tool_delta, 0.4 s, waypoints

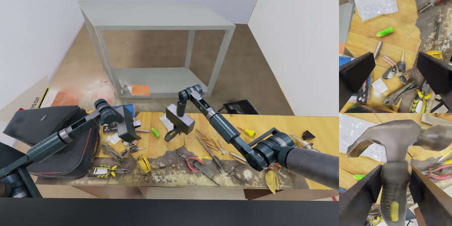R 68 780 430, 0 100 -1, 70 0 -71, 34. L -146 739 392, 32 94 11, 29 1 -96, 65. Base. Camera 889, 2 82 57, 100 -3 0

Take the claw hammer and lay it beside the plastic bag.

R500500500500500500466 L559541518516511472499 B500500500
